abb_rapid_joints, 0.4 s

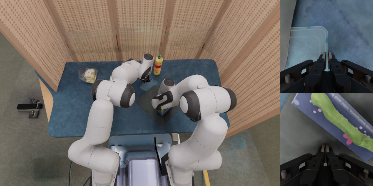R joints -4 17 15 -147 -7 166 71, 445 -143 24, 3 5 -100, -99 15 -2, 1. L joints -17 46 -7 -90 13 136 135, 650 -15 28, 4 6 -100, 52 85 7, 5. Camera -102 42 1176, 48 -2 -87, 0 -100 2
T_ROB_R: MoveAbsJ [-3.8,17.3,14.9,-146.5,-6.9,165.7,70.5], vmax, fine, tool0;
T_ROB_R: g_MoveTo 1.2;
T_ROB_L: MoveAbsJ [-16.8,46.5,-7.2,-89.9,13.3,136.0,134.9], vmax, fine, tool0;
T_ROB_L: g_MoveTo 4.7;

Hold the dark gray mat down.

T_ROB_R: MoveAbsJ [-3.9,19.1,14.4,-145.9,-7.4,165.6,70.3], vmax, fine, tool0;
T_ROB_R: g_MoveTo 0.0;
T_ROB_L: MoveAbsJ [-13.3,39.9,-7.1,-97.2,14.2,136.9,137.4], vmax, fine, tool0;
T_ROB_L: g_MoveTo 0.0;
